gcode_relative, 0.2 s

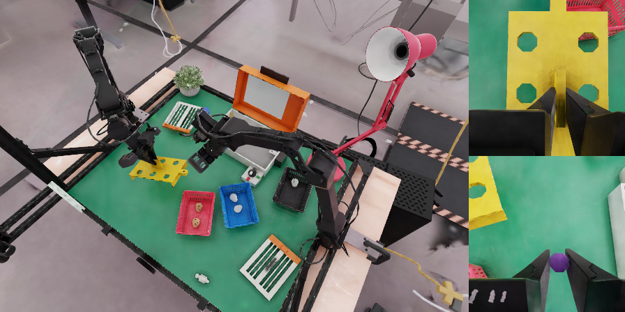R 1 28 122, 3 46 -88, 100 -9 -1, 13. L -124 165 125, 0 -62 -79, -95 -24 18, 7. Camera -389 -344 914, 46 31 -83, 55 -83 0

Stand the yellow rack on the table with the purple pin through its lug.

T1 G91 G1 X-24.0 Y12.0 Z-6.6 A0.0 B0.1 C3.8 S0.0
T2 G91 G1 X-22.0 Y10.5 Z-8.5 A2.5 B-0.1 C0.7 S0.0
